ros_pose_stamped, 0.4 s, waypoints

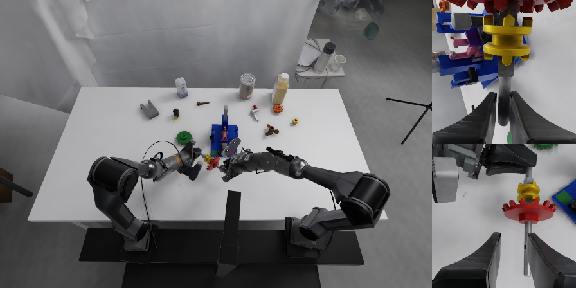R 216 -12 139, 30 59 -75, 78 -60 -16, 24. L 310 94 73, 62 -58 -53, -39 37 -85, 10. Camera -173 38 927, 52 -2 -85, -1 -100 2
right_pose: {position: {x: 0.2162, y: -0.0118, z: 0.1387}, orientation: {x: -0.850, y: -0.389, z: -0.278, w: 0.222}}
right_gripper: {position: 0.0240}
left_pose: {position: {x: 0.3095, y: 0.0940, z: 0.0734}, orientation: {x: -0.347, y: 0.803, z: -0.443, w: 0.193}}
left_gripper: {position: 0.0097}

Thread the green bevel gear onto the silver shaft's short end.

right_pose: {position: {x: 0.2138, y: -0.0310, z: 0.1246}, orientation: {x: -0.876, y: -0.371, z: -0.210, w: 0.226}}
right_gripper: {position: 0.0235}
left_pose: {position: {x: 0.3135, y: 0.0896, z: 0.0787}, orientation: {x: -0.334, y: 0.794, z: -0.474, w: 0.182}}
left_gripper: {position: 0.0000}
